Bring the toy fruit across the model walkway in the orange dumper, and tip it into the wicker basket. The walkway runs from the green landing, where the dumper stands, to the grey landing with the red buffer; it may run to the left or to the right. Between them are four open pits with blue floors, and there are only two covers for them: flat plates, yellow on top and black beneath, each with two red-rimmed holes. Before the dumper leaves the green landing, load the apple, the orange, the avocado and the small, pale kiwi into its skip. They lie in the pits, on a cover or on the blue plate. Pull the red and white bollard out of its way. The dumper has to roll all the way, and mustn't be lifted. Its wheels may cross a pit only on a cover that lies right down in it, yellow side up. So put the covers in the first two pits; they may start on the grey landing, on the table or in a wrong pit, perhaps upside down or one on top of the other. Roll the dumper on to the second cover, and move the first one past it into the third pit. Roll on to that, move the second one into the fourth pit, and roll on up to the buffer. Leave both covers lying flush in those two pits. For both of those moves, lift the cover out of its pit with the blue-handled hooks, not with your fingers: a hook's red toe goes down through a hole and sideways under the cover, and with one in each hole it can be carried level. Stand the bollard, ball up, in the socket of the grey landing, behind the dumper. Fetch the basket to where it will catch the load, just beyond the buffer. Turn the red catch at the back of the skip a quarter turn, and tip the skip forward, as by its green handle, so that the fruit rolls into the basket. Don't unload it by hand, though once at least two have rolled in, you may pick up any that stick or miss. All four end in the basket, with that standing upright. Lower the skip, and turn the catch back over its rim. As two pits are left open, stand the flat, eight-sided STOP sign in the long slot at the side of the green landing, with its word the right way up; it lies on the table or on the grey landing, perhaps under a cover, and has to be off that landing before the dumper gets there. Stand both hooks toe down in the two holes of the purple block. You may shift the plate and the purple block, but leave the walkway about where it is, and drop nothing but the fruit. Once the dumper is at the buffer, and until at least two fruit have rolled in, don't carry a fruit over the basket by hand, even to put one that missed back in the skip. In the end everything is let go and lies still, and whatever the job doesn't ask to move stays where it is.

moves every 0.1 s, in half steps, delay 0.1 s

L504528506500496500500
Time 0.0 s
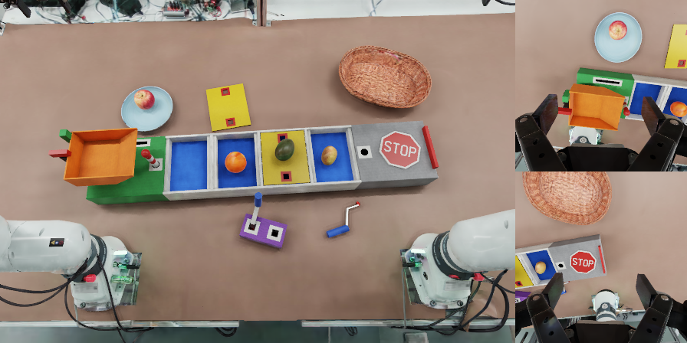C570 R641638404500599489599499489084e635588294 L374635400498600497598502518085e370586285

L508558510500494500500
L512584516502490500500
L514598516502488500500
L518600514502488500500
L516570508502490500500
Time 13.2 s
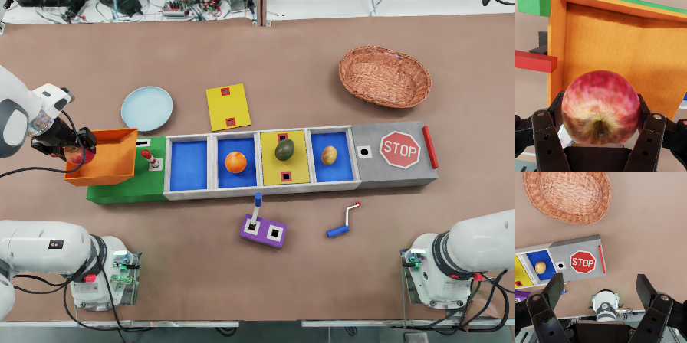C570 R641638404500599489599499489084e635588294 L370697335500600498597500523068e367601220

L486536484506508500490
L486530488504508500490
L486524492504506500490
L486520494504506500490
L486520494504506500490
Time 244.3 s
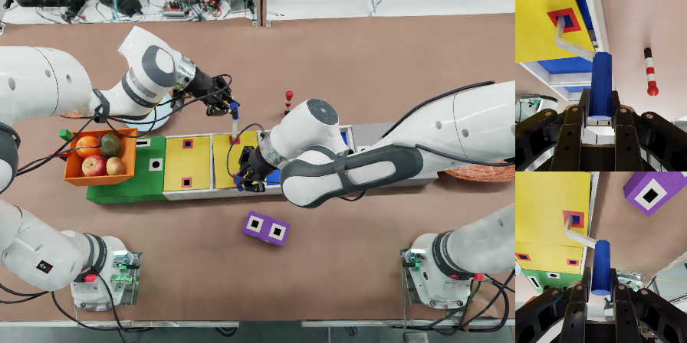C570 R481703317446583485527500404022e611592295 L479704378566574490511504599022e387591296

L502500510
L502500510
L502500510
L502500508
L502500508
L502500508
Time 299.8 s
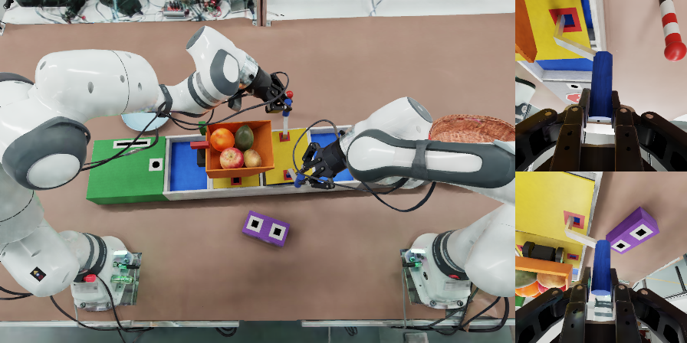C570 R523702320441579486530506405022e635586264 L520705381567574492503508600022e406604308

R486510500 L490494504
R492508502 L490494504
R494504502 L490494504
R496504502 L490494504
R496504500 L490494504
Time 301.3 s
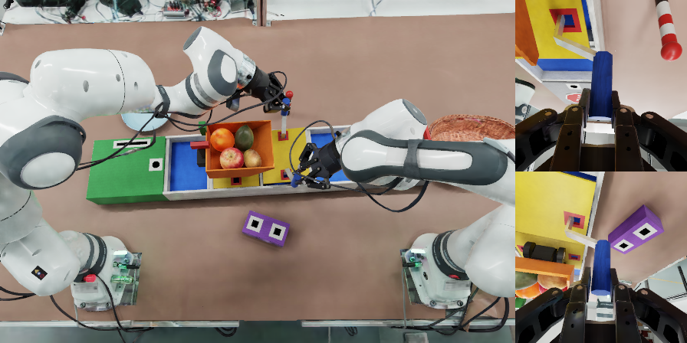C570 R522703320441580487529505404022e633585266 L519704381567574493503506600022e404603307

R500500496
R500500496
R504504496 L502504502
R508508496 L504510504
R508516496 L504518502
R508524496 L506526502
R508530496 L506532502
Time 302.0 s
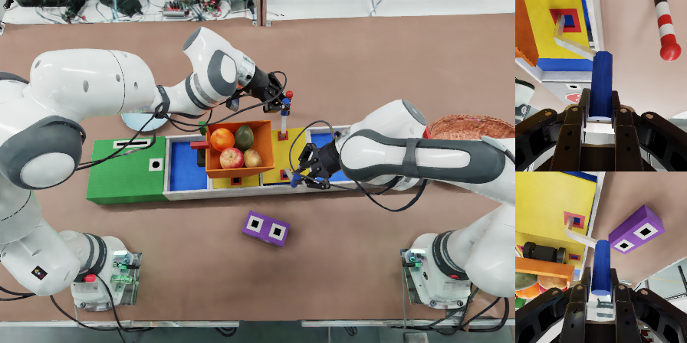C570 R522704320440579487529506404022e632585266 L519705381567574494503506600022e404603307

R508534496 L508536504
R508526496 L510532504
R506522498 L510534506
R504518498 L510534506
R502512498 L510530506
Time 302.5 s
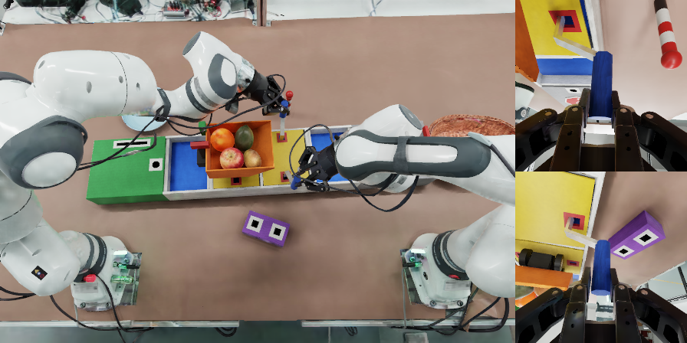C570 R522709320441579487529506404022e629585269 L518708381567574494503505600022e405603308

R498512496 L506528506
R494510496 L502526506
R490510496 L498528506
R486510496 L494528506
R490508496 L496528506
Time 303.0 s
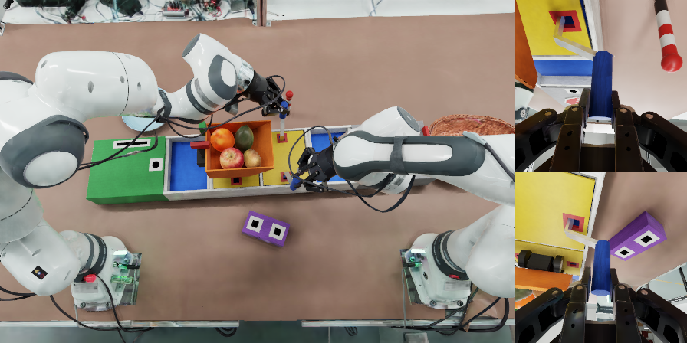C570 R521710320441579487529506404022e628585270 L518708381568573494502506600022e405604308

R492506496 L496528506
R494504498 L498526506
R496504498 L498526506
R496502498 L498526506
R496502498 L498526506
R496502498 L498526506
R496502498 L498526506
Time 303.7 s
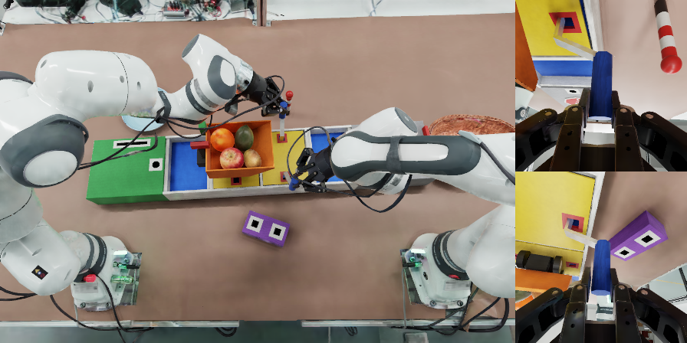C570 R521711320441579487529505404022e627585271 L517709381568573494502506600022e405604309

R496502498 L502520504
R496502498 L504512502
R498502498 L506504502
L506502502
L506502502
L506502502
L506502502
L506502502
L506502502
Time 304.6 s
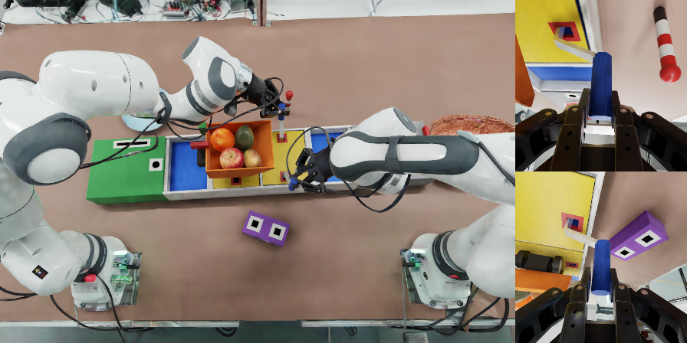C570 R520711320441580487529505404022e627585271 L517712381567574494503506600022e405605310

L506500502
L506498502
L506496502
L504494502
L504494502
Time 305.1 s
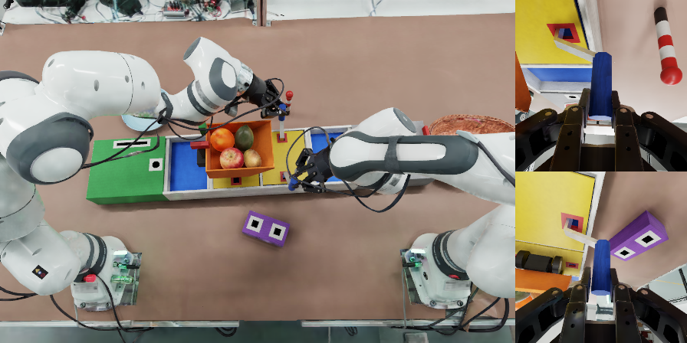C570 R520711320441580487529505404022e627585271 L517713381567574494503506600022e406605310

L502494502
L502492502
R502500492 L504492508502500502490
R502500488502502498490 L506494512502500506490
R504498484 L506492518502498508490
R504496478 L507492522500496510490
R506490478 L506486522498494508490
R508486478 L502480520498494506490
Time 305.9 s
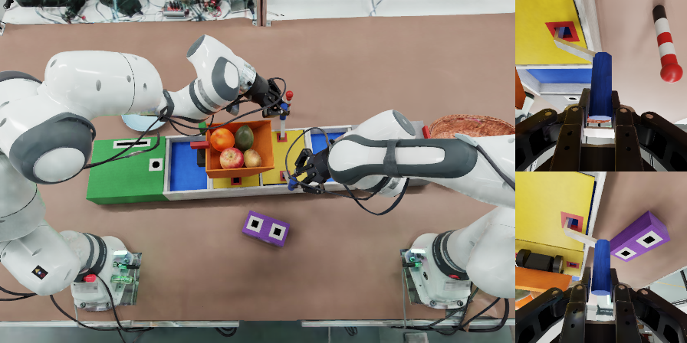C570 R520711320441580489529508405022e627585271 L519712382565575493504505600022e406606310

R510486480 L498482518500494504490
R510486480 L496484516500496504490
R510486480 L494488514
R510486480 L494490514500496504490
R510486480 L494490514500494504490
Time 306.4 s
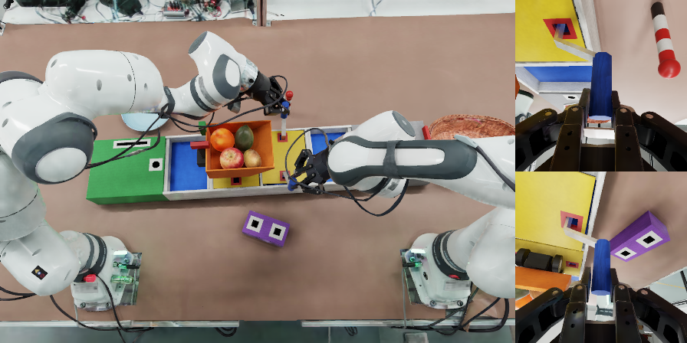C570 R519711319441580489529508405022e627585270 L519711383565576493504505600022e407606311

R512486482 L494490512500494504490
R514488486 L494490512500494504490
R516492490 L494490512500494504490
R516496492 L494490514500494504490
R516500492 L494490514500494504490
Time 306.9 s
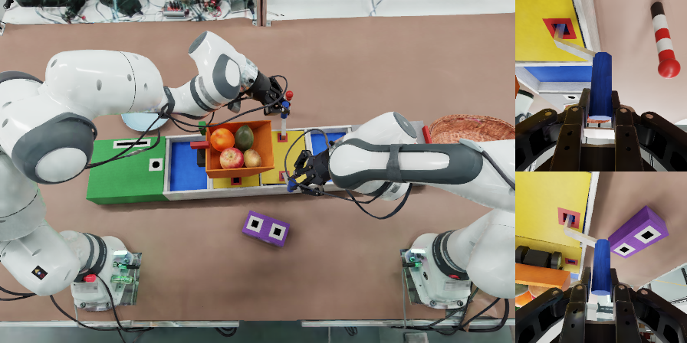C570 R519709318441580489527507404022e628585269 L519711383565576493504505600022e407606310

R516502492 L494490510
R516502492 L494492508
R516502492 L494492508
R516502492 L494492508
R516502492 L494492508
R516502492 L494492508
R514500494 L494492508
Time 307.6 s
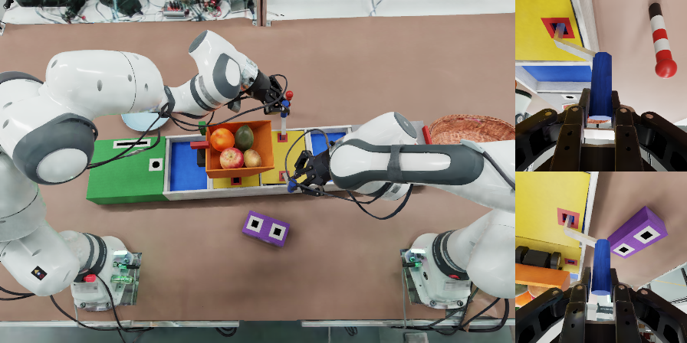C570 R520709317441580488528507404022e628585269 L519711384565576494503505600022e407606310

R510498498 L496492506
R506498500 L496494502
R504498502 L498496498
R502500504 L496496498
R502500504 L496496498
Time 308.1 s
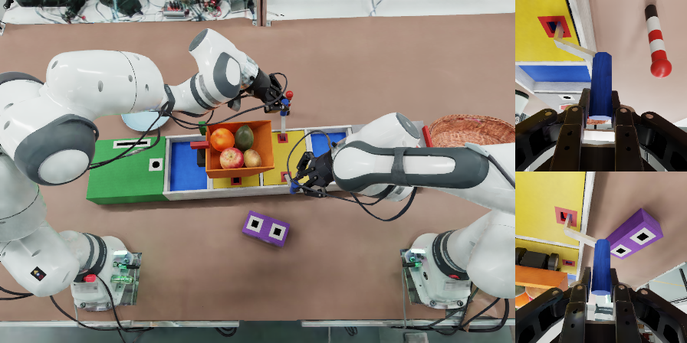C570 R521709316441580488528506404022e630585268 L519711385564577495502505600022e407606310

R500500504 L496496498
L496496498
R500500504 L496496498
R500500504 L496496498
R500500504 L496496496
R500500504 L496496496
R500500504 L496496496
R504500504498500502490 L500500496
R506500504498500504490 L502502496
R506500504 L502502496
R506500504
R504498502
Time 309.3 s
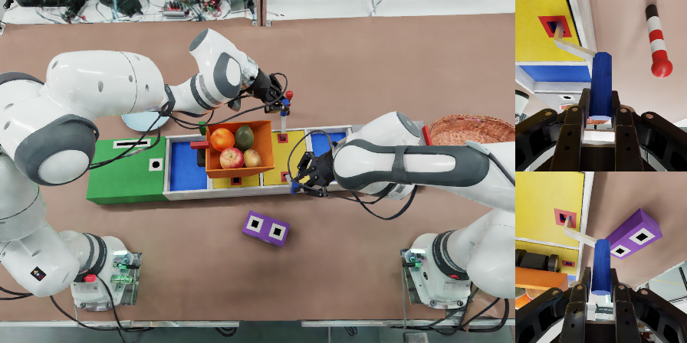C570 R521709317441580487528505404022e630585268 L519711384564577495502505600022e407606310

hold
hold
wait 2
R502498500 L498496500
R502498498 L498490500
L498484500
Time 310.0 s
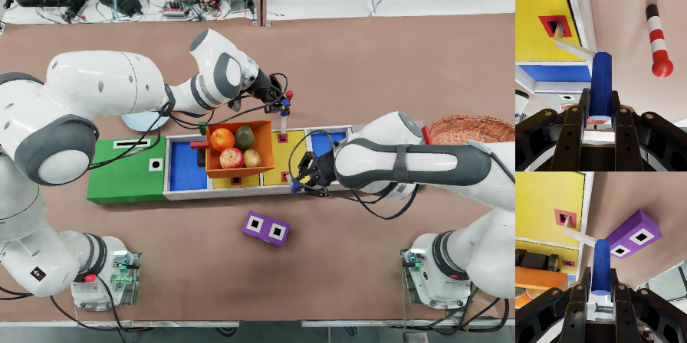C570 R522709317441580487528505404022e630585268 L519711384564577495502505600022e407606310

L498478500
L500468500
L500462498
L500450498
L498440498
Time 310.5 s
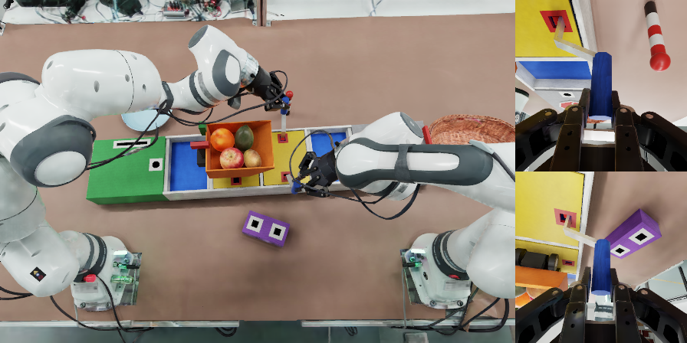C570 R522709316440579487528506404022e631585267 L519706385564577495501505600022e406605309

R500494498 L498452498
R500488498 L498468498
R500482498 L498486498
R500478498 L498496498
R502474500
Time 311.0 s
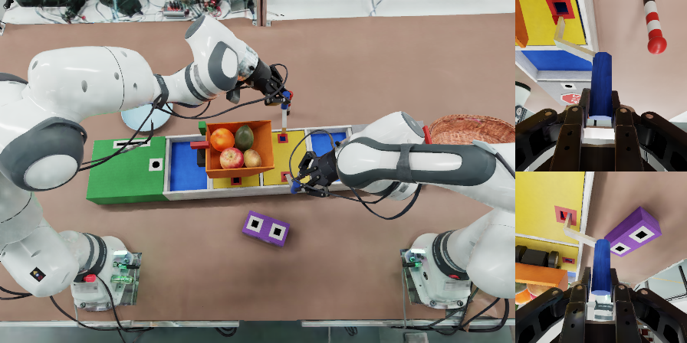C570 R521707316439578487528506404022e632585266 L519700385564577495501505600022e405603307

R504470500
R504476502
R504476500
R506478500
R506480500
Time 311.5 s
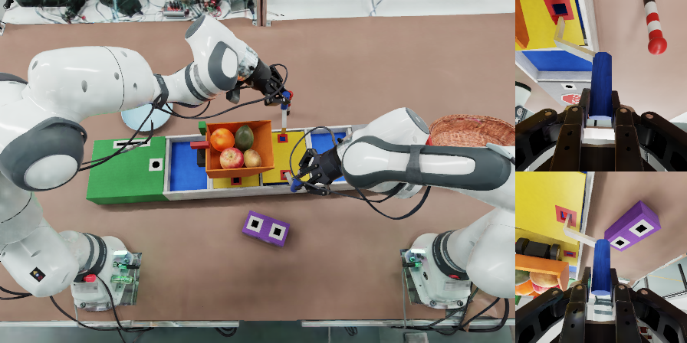C570 R521703316439578487529507404022e635586264 L519701385564577495502505600022e405603307

R504478500
R504478502
R504478502
R504484502
R504490502
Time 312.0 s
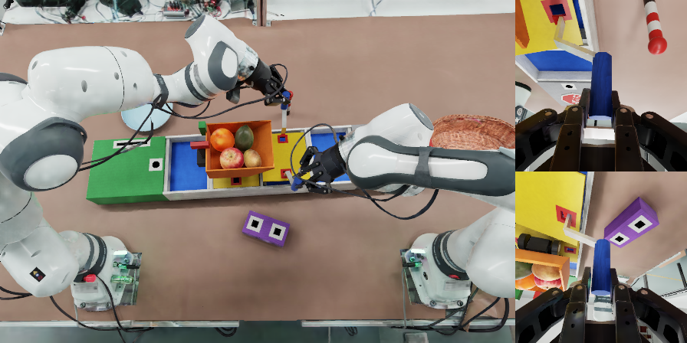C570 R521699316438578487529507404022e637586262 L519700385564577495502505600022e405603307

R504496502
hold
hold
hold
hold
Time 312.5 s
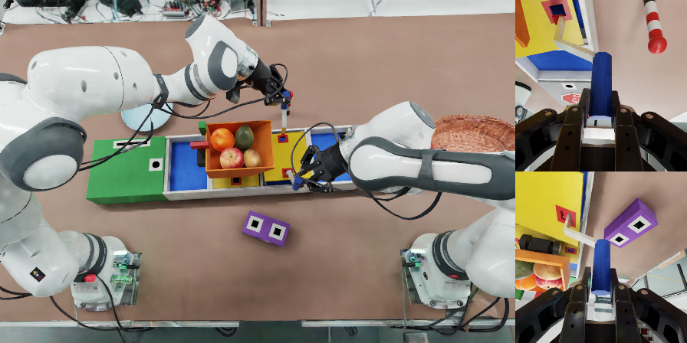C570 R522699316440579487528506404022e638586261 L519700385564577495502505600022e405603307

hold
hold
hold
hold
R502474498500498500490 L498476494500498498490
R506450496500494500490 L496452490500494498490
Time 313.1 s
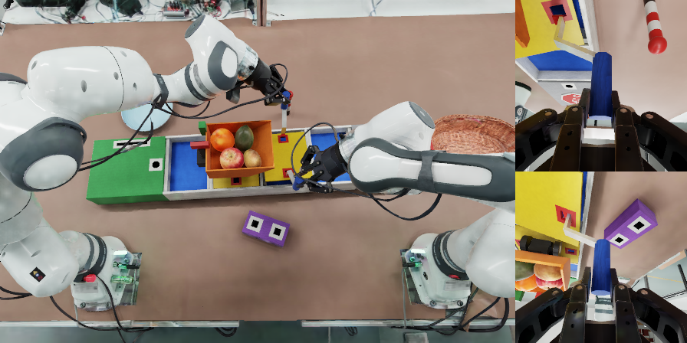C570 R522699316441579487528506404022e638586260 L519700385564577495502505600022e405602306

R506462496 L496466488500494498490
R504480498 L494488486500494498490
R502502498 L492508490
R504522498 L496524496
R502530498 L500524502
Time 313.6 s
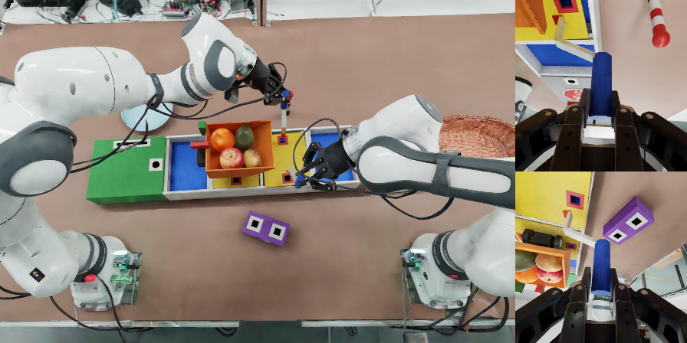C570 R523694316441579486530506405022e641587257 L518697382564577495500506600022e403600304

R500532500 L506522506
R496532502 L510522508504498496490
R492534502 L512522508504498494490
R490536504 L514524510504498494490
R488532504 L516522510504498494490
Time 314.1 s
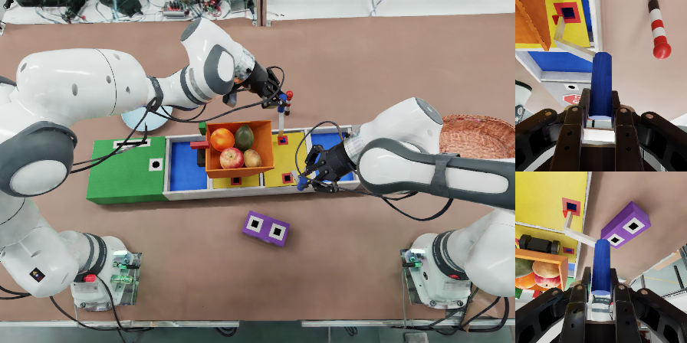C570 R525696315441580486530505405022e641587257 L516700381563577496498507600022e403600304

R486530504 L518518510504500494490
R484526504 L520514512504500494490
R484524504 L520512512504500492490
R484524504 L520512512504500492490
R484524504 L520512512504500492490
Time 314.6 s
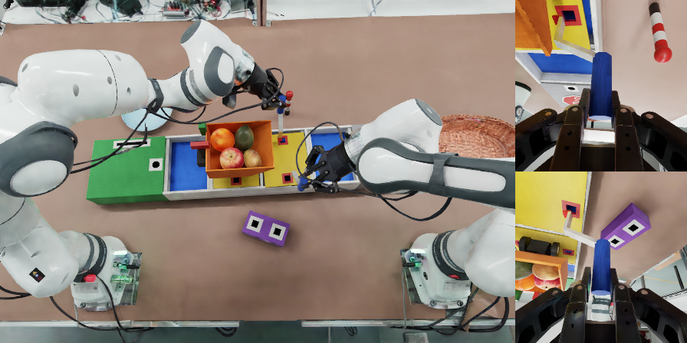C570 R525697315441580486530506405022e641587257 L516700381563577496498507600022e403600304

R486522504 L518512512506500494490
R486518502 L518512512506500494490
R486516502 L518512512506502494490
R486514502 L518512512504502494490
R486514504 L518512512504502494490
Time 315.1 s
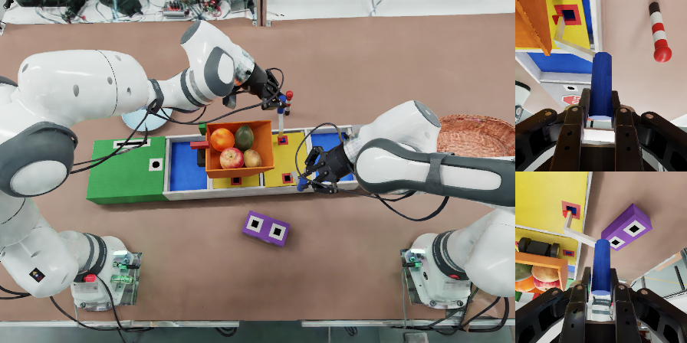C570 R525698315441580486530506405022e640587258 L516700381563577496498507600022e403600304

R486514504 L518512512504502494490
R486514504 L518512512504502494490
R486514504 L518512512504502494490
R486514504 L518510512504500494490
R488512502 L516506512504500494490
R488508504 L514502510
R490502504 L510496508
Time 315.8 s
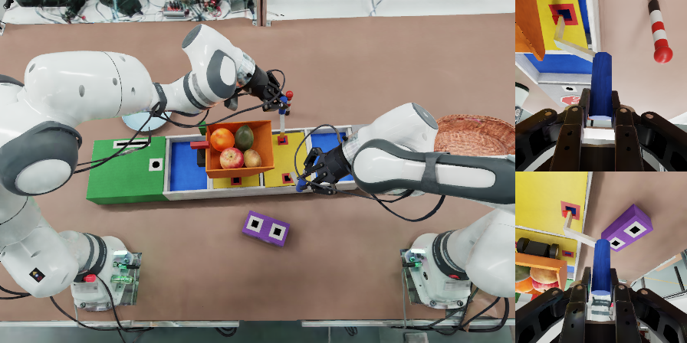C570 R524700315441580486531506405022e639586260 L517703382565576497498505600022e404601305

R492496504 L508494508
R494494504 L506492508
R494492502 L506494508
R494494502 L506494508
R496494502 L506494506
R496494502 L506494506
R496494502 L504496506
R496494502 L504496506
R496494502 L504496506
R496494502 L504496506
R498496502 L504496506
